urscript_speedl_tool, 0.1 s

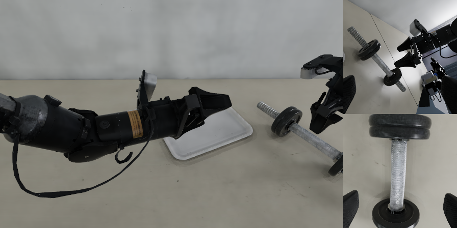R 365 315 341, 6 99 8, 85 -10 52, 99. L 67 248 286, 92 11 37, 29 -84 -46, 99. Camera 446, -1 66 75, 100 2 0

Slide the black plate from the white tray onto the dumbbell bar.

speedl(in_tool([-0.004, 0.000, 0.000, 0.00, 0.00, 0.00]), a=5) # right
rq_move(0) # right
speedl(in_tool([0.000, 0.000, 0.000, 0.00, 0.00, 0.00]), a=5) # left
rq_move(0) # left
